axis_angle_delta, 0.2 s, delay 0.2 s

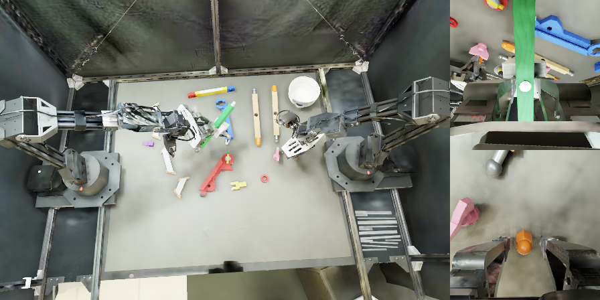R 56 -273 18, 0 -1 -100, 50 -87 1, 35. L 114 27 154, 18 -68 -71, 89 43 -18, 20. Camera -283 1 1022, 34 -1 -94, -5 -100 -1

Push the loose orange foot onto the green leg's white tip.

right position: 0.0 0.0 0.0; rotation: -0.24 -0.76 -0.60 0.1; gripper: 0.0
left position: 0.0 0.0 0.0; gripper: 0.0
